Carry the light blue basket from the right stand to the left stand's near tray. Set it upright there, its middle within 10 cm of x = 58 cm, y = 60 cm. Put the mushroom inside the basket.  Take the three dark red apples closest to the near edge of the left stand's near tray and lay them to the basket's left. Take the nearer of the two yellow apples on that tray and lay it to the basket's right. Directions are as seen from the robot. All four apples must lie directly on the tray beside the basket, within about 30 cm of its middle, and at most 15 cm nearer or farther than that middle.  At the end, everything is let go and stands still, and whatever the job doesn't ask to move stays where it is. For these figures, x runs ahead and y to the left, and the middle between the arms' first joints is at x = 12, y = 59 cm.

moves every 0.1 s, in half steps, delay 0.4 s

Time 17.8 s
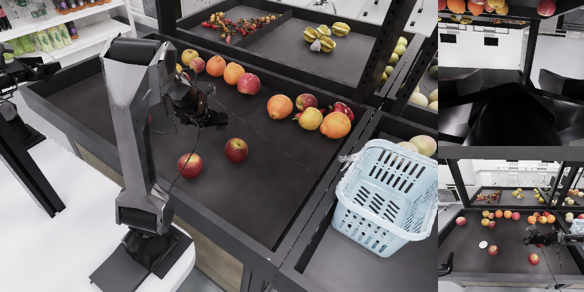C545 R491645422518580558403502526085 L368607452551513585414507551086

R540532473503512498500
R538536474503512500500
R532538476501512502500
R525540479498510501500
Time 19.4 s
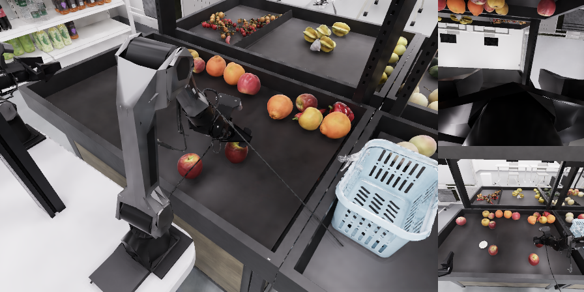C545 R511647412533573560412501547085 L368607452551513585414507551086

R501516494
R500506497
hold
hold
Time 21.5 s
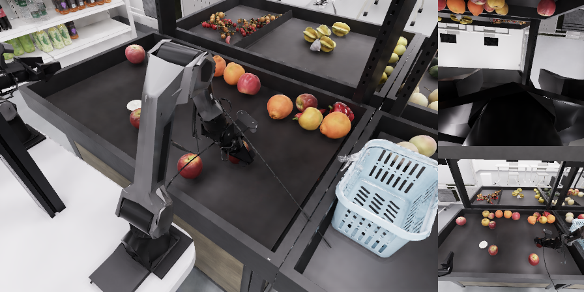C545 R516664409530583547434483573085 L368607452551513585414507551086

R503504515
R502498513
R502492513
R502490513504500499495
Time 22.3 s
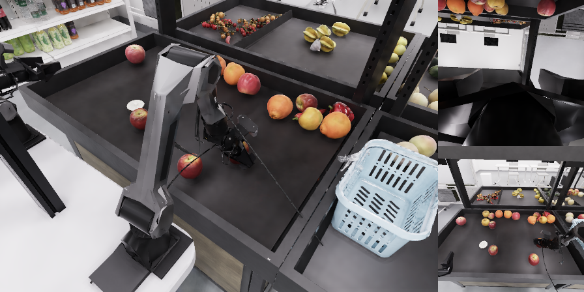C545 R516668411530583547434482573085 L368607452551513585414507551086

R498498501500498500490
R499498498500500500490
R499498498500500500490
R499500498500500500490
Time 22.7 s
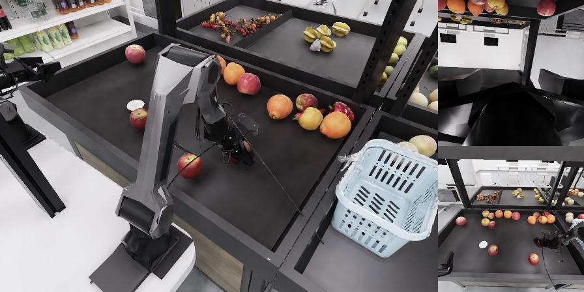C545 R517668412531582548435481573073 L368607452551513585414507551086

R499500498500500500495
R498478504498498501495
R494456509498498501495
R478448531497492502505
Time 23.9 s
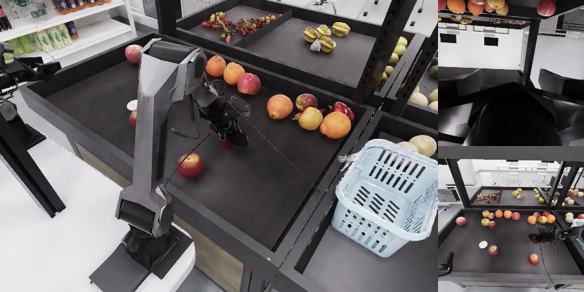C545 R509658422523586547428482567069 L368607452551513585414507551086

R444494556495484504500
R456494545495488504500
R456492545497488502500
R448492548497488502500
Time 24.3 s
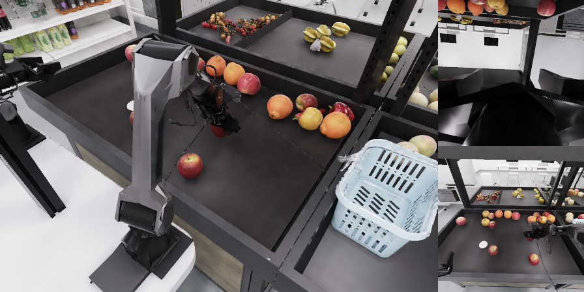C545 R503655430519587546423483562069 L368607452551513585414507551086

R440490557496484501500
R454492542498488501500
R452492540498488501500
R449492545500488500500
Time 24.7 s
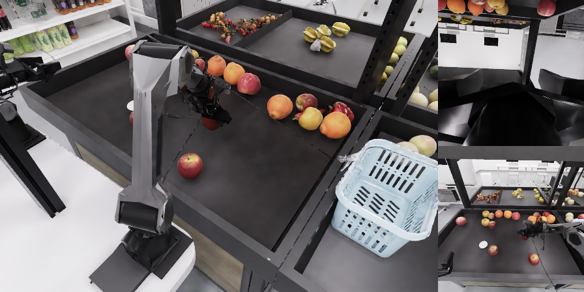C545 R494654439513588546418484555069 L368607452551513585414507551086

R439488555500486500500
R451488541500488500500
R450486539503488500500
R446486545504488499500
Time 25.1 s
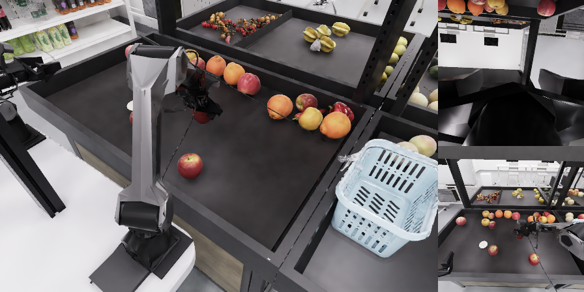C545 R486653446510589545414484549069 L368607452551513585414507551086

R437484553504486499500
R451484541504488499500
R448484541504488499500
R444484546507488500500
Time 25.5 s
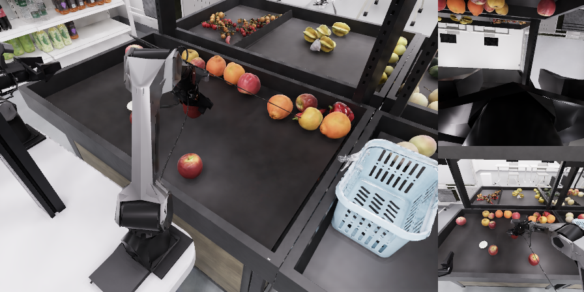C545 R477653454506589546411484543069 L368607452551513585414507551086

R436482555509486498500
R451482541507488500500
R446482542509488498500
R442482545512486499500
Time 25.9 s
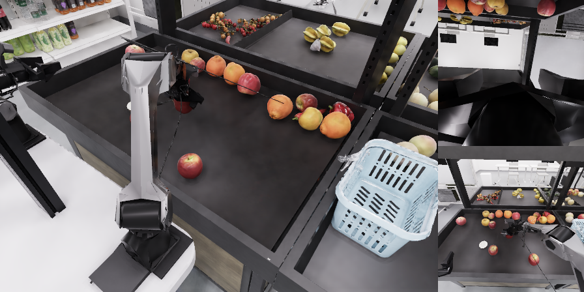C545 R467654462503588548408484536069 L368607452551513585414507551086

R436482555514486499500
R452480543513490501500
R451480541514490499500
R451480541514488499500
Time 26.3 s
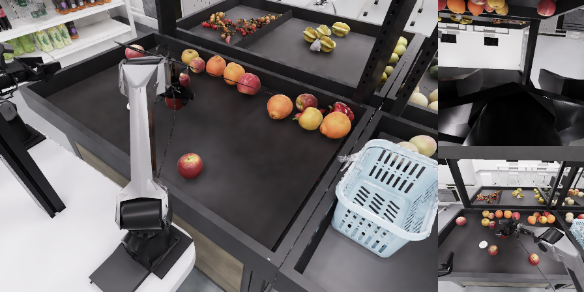C545 R458655469500587550406483529069 L368607452551513585414507551086

R454478546517490500500
R458474544517490500500
R467468536516492501500
R478470531516494501500
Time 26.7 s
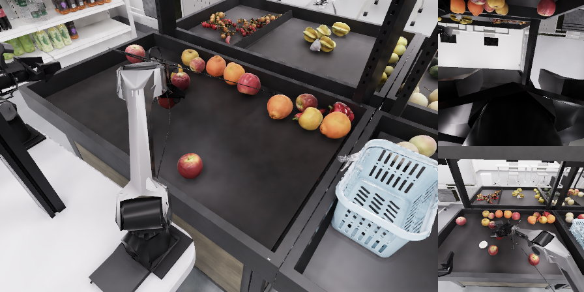C545 R449658474497585553404482522069 L368607452551513585414507551086

R487472527514498502500
R491474524513498501500
R489474523513498501500
R489470523514498502500
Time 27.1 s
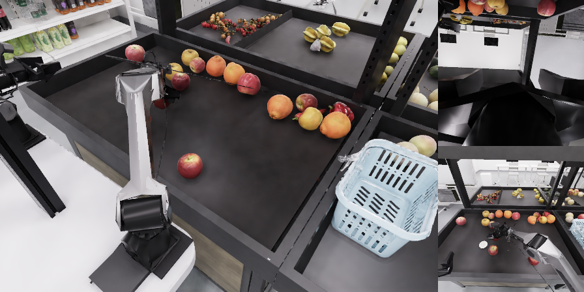C545 R443661478494583555403482517069 L368607452551513585414507551086

R491468524514500502500
R491468524514500502500
R492466523512500503500
R494460522511500502517
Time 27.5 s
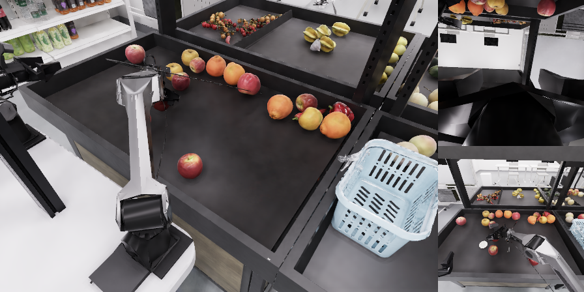C545 R442664479494583555403482516069 L368607452551513585414507551086

R495454521513500501517
R497452520513498501511
R497454520511500502500
R497454517511498502500
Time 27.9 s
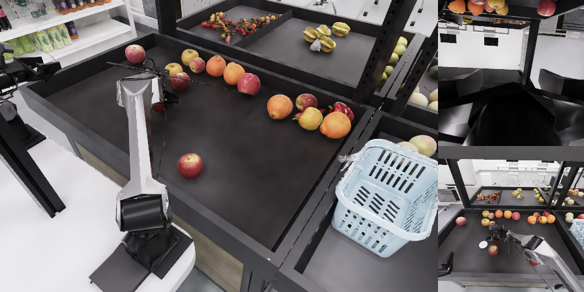C545 R441667479494583556403482515072 L368607452551513585414507551086

R499456516511500502500
R499464513508500501500
R499476508
R500492503
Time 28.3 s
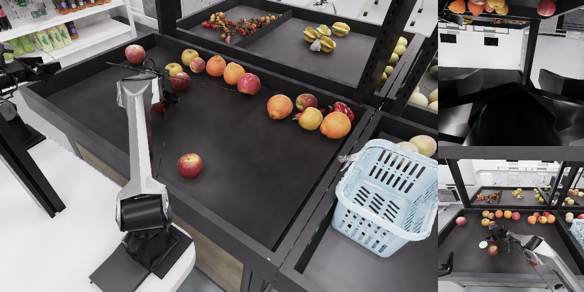C545 R441666480493582557403482515085 L368607452551513585414507551086

hold
hold
R509480488
R519462479497504500500
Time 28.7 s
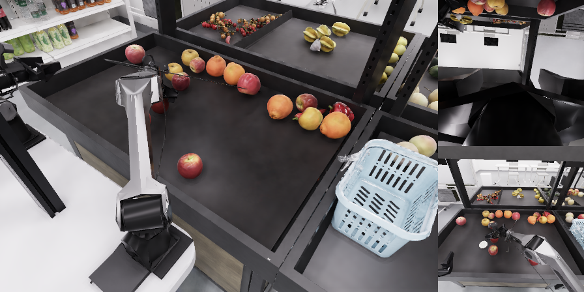C545 R441662482493580560403481514085 L368607452551513585414507551086

R540460460493508500500
R559468449490512500500
R572484440487514499500
R576496434486516501500
R576502434486514501500
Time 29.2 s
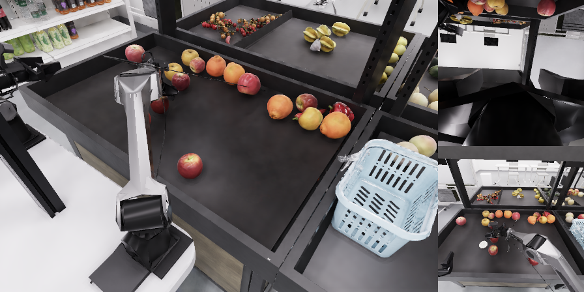C545 R441657481493579561403481514085 L368607452551513585414507551086

R573502434487514499500
R552508452490510500500
R551508451490510500500
R554510445490512500500
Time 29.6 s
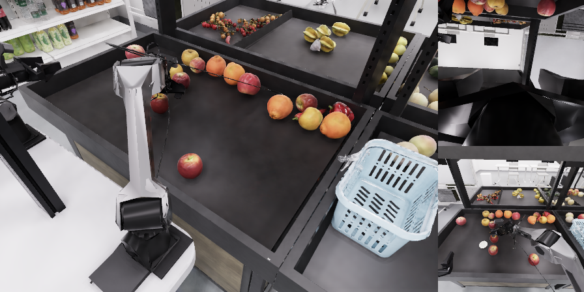C545 R452650472497582557404481522085 L368607452551513585414507551086

R566510434488514501500
R552514449490512500500
R551514448490512500500 L507502510494500502500
R553514441488512501500 L516502518486500505500
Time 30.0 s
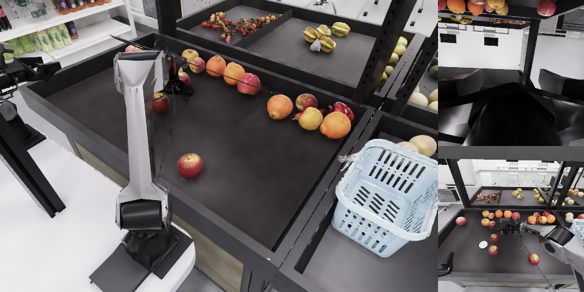C545 R460647465500584555406482529085 L368607452551513585414507551086

R564514431487512499500 L522498526484502505500
R551518448489510498500 L517486520490500500500
R551520445489510498500 L522476526492500499500
R551522438487510499500 L525478534489500498500
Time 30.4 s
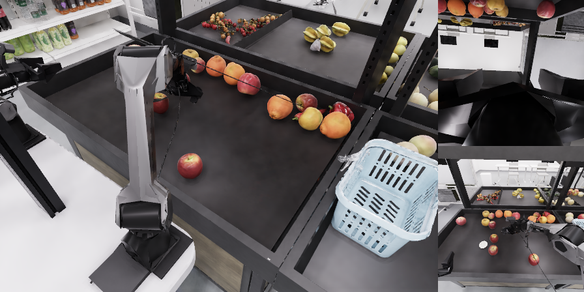C545 R469644457504585553409482536085 L369609453551517584414507551086

R563522427486514501500 L531478542484500499500
R550526443487510499500 L525474534492500496500
R549526442487510499500 L528476539492500496500
R550526436486510501500 L534482547489500495500
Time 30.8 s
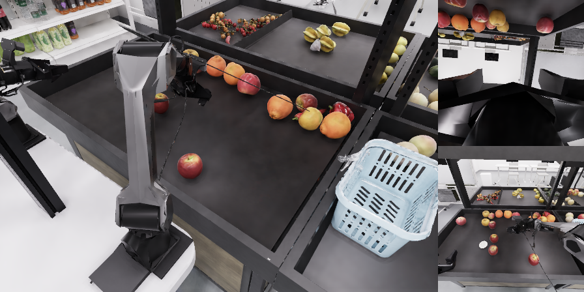C545 R477641450507586551411482542085 L371612456551528581414508551086

R559526425486512501500 L543484555485498496500
R545530440486510501500 L534478542491498494500
R544532438484510502500 L537480547491498494500
R547532433484510502500 L544484557489498495500
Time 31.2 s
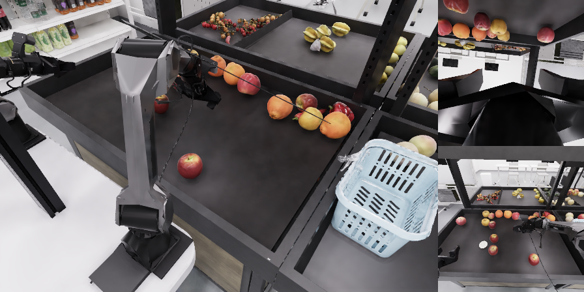C545 R485638443510586550414483548085 L375612460550536578414510550086

R558532420482514503500 L554486567488500497500
R541536435482510503500 L543480552494500495500
R540536433482510503500 L543480552495498494500
R542536429482512503500 L549482556494498495500
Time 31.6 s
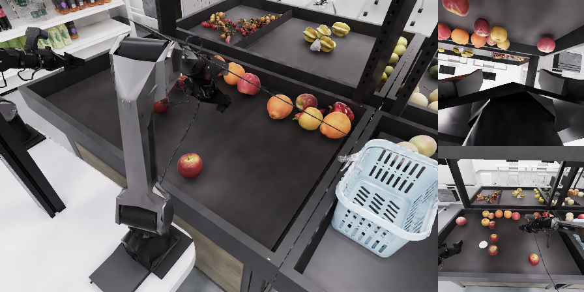C545 R495635435515586549417484554085 L380614468549546574413515548086

R552534419482514503500 L557484567494498495500
R539538434482510503500 L545478551498498494500
R539538434482510503500 L545480551498498494500
R542536429482512503500 L549478556498498494500
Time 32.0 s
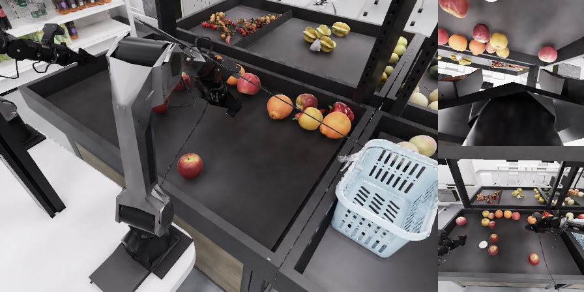C545 R503633427519586547421485560085 L387617476547554569413518545086

R552536419481514504500 L556478566495498494500
R537540433482510506500 L543474548498498494500
R536540434482508506500 L543476545498498494500
R540538429484510505500 L547478550496498495500
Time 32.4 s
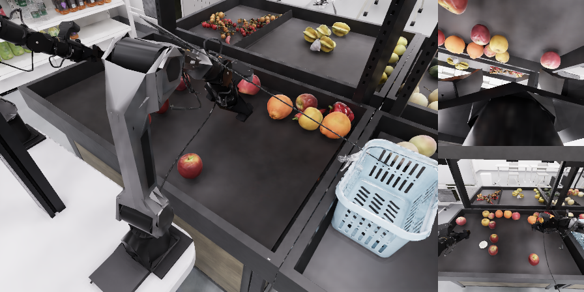C545 R511630419524586544426486566085 L394620485546559566412521543086

R548536420484514505500 L555478559495498494500
R533540436483512507500 L542470544498498494500
R533540436483512507500 L542468544497498492500
R536540431483512507500 L547466550497496492500
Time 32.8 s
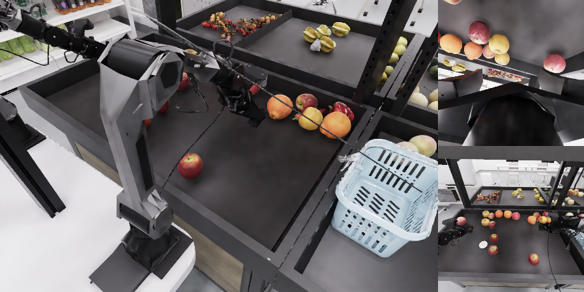C545 R520628410529586541431489571085 L401623494545562564411523541086

R546538421483514507500 L555464559496496491500
R531542438483510507500 L542458544500496490500
R531542438484510509500 L542456541500496490500
R535540432484512509500 L547454547500496490500
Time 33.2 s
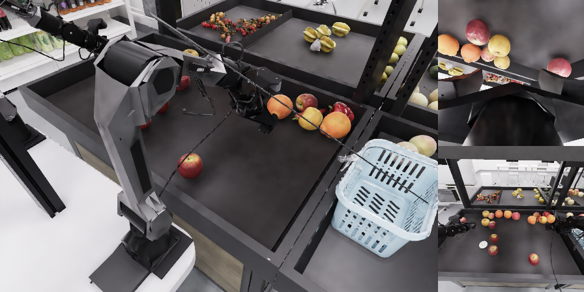C545 R528626401533586538437490577085 L408626502544566561411524538086

R545538422484514509500 L557454557500494490500
R531540440486510508500 L544446542501496492500
R532536442487510509500 L542444544503496490500
R537532438489512508500 L546440548503498490500
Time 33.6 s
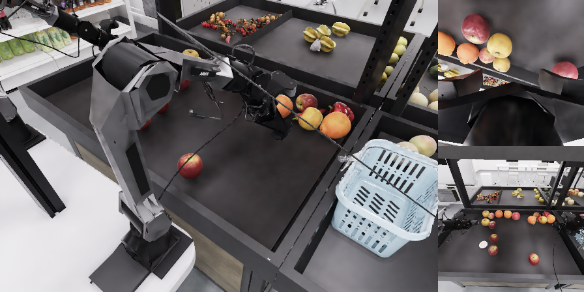C545 R536624393538586535443492582085 L415630510543569559410526535086

R547528428488516507500 L554440557503496490500
R535532447489512508500 L542434541504498492500
R535530447490512507500 L542430541505496489500
R541530440490512507500 L547426547506496488500
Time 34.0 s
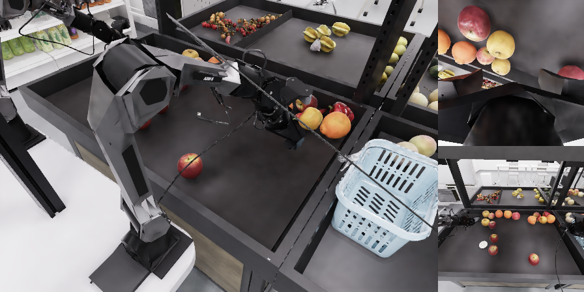C545 R543623383542586530449495586085 L422634519542571557409528531086

R547530433490514507500 L553422555505496486500
R535532447490510510500 L544416542506498488500
R530536456490508510500 L536412533507498490500
R524542462491506512500 L533408528509498488500
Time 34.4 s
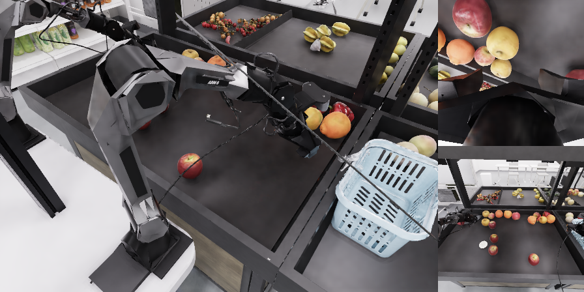C545 R551621374546585526457496590085 L429639527541573555409530528086

R523546463491506512500 L532404526511498487500
R521550467491506514500 L528400521511498487500
R515550474491506514500 L524396519511498487500
R512552476493504515500 L522392516511498487500
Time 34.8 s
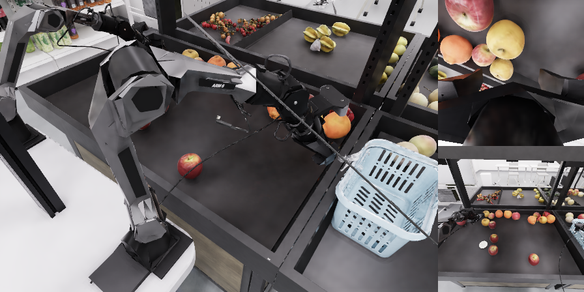C545 R558617366551583522463498593085 L435643534541574554409531526086

R510552480493504515500 L519388516512500489500
R509552481493502515500 L518386514512500489500
R508552484493502515500 L519384513512500489500
R508552484493502515500 L519384513512498489500
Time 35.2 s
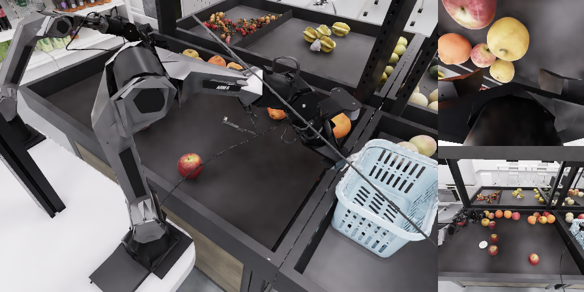C545 R562616362552583519466499594085 L438646537541574553409532525086

R505552486493502515500 L517382510513500488500
R501554492493502515500 L512380506513500488500
R499554496493500515500 L509378506513500488500
R498554497495500516500 L509376506513500488500
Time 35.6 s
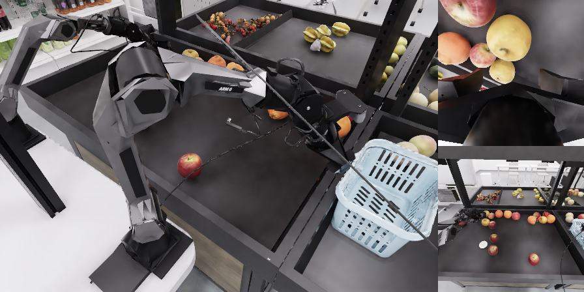C545 R564616359553583518468500595085 L440647539540574553409533524086

R498554497495500516500 L509376506513500488500
R498554497495500516500 L509376506513500488500
R498548497495500514500 L508382504515500489500
R496530498496500508500 L508396504513500491500
R499514498 L505424504510500493500
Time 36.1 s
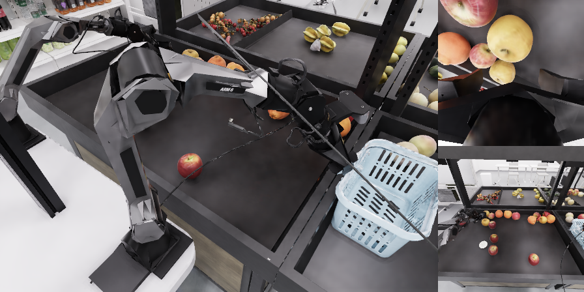C545 R564616358553583517468500595085 L440648539540575553409533523086

R499504498 L502454503506500495500
L500482500
hold
hold
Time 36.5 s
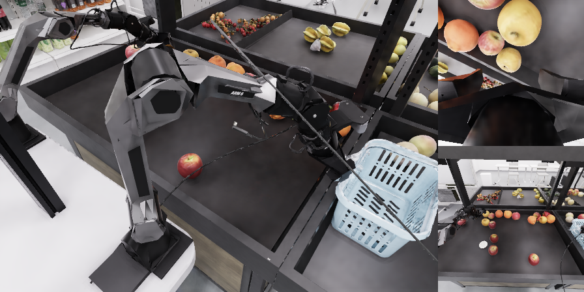C545 R564622358548586516469500595085 L442637540543571556410535525086

L499504498
L499504498
hold
hold
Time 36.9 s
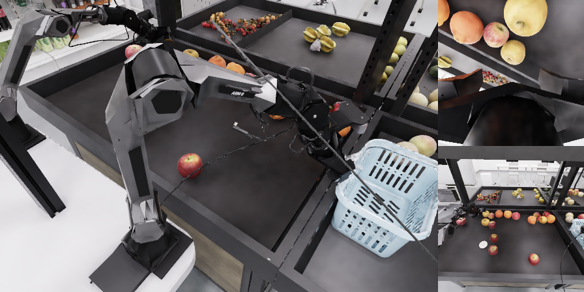C545 R564622358548586515469501595085 L442633540544569557410536526086

hold
L501498502
hold
hold
hold
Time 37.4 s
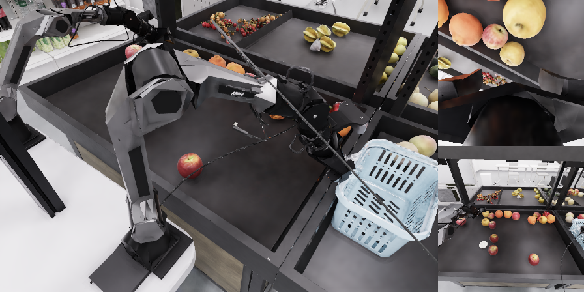C545 R564622358548586515469501595085 L442633540544570557410536525086

hold
L501524502497500502500
L502550503492500506500
L505578504489500508500
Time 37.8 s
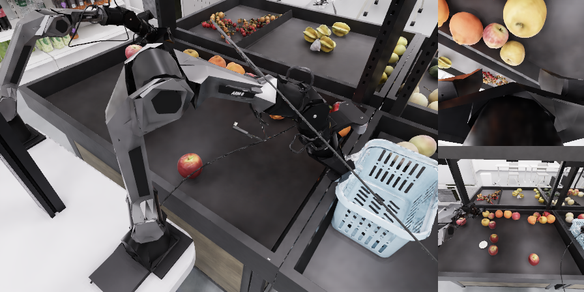C545 R564622358548586515469501595085 L442633540544569557410536526086

L506596501487500509500
L503592498487500509500
L507582500489500508500
L510568503492500506500
L511558505494500505500
L508550501494502505500
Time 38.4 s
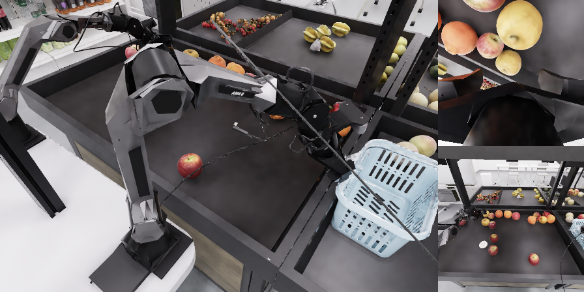C545 R564622358548586515469501595085 L442644541542572555409534524086

L508540501495502504500
L507532500
L507526500
L507524500
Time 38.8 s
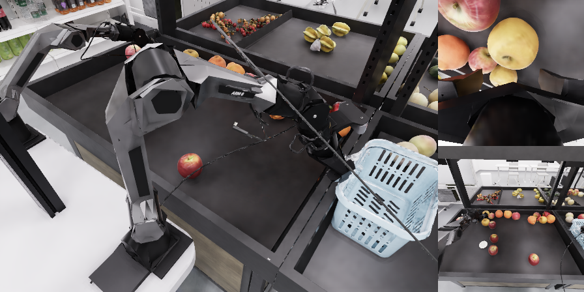C545 R564622358548586515469501595085 L444654541541575552409533523086

L507522500
L506522501
L504522499
L502516499
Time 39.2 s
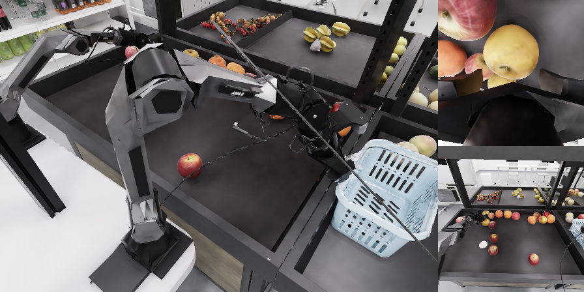C545 R564622358548586515469501595085 L445659542540575552409533523086

L500510497
L499506496
L499504496
L498504497497500502495
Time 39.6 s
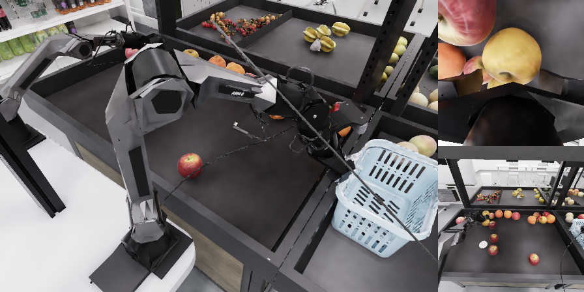C545 R564622358548586515469501595085 L447662543541575552409533524086

L498504497497500502495
L498504497497500502492
L498504497498500501492
L499504498498500501492
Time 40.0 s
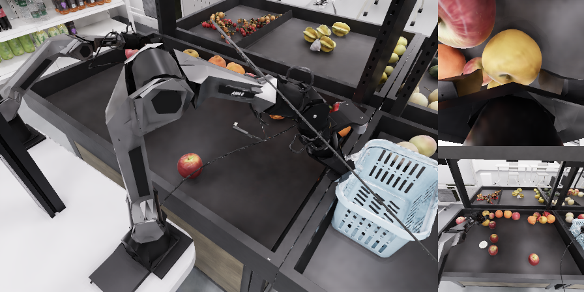C545 R564622358548586515469501595085 L447662543541575552409533524085

L499502498500500500492
L499502498500500500492
L500502500500500500495
L500502500500500500495
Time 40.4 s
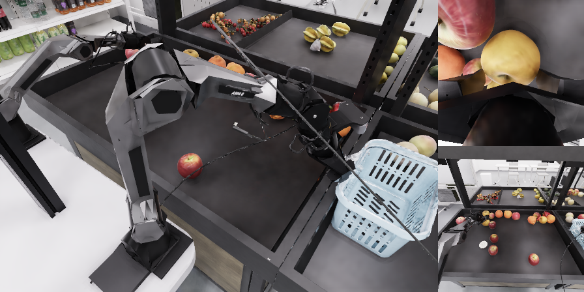C545 R564622358548586515469501595085 L447662542540576551408532523078

L500502500500500500506
hold
hold
hold
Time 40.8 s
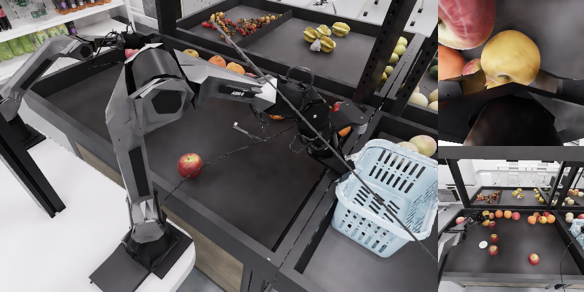C545 R564622358548586515469501595085 L447662542540576551408532523077

L499474498
L500448497
L509410481498504501500
L520374470500508500500
L541364448502514499500
L557370429503518500500
